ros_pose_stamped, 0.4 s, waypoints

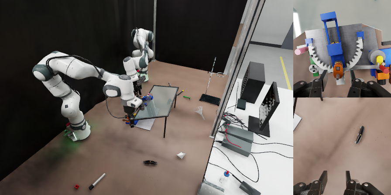R 475 -448 301, 10 -5 -99, 68 -73 11, 38. L 295 -56 235, 26 3 -97, 4 -100 -2, 46. Camera 954 -1103 1122, -39 70 -60, 88 48 0
right_pose: {position: {x: 0.4746, y: -0.4477, z: 0.3011}, orientation: {x: 0.928, y: 0.368, z: 0.036, w: 0.043}}
right_gripper: {position: 0.0383}
left_pose: {position: {x: 0.2952, y: -0.0558, z: 0.2348}, orientation: {x: -0.991, y: -0.017, z: -0.132, w: 0.012}}
left_gripper: {position: 0.0457}

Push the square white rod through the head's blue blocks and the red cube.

right_gripper: {position: 0.0381}
left_pose: {position: {x: 0.2871, y: -0.0538, z: 0.2581}, orientation: {x: -0.992, y: -0.016, z: -0.127, w: 0.017}}
left_gripper: {position: 0.0451}
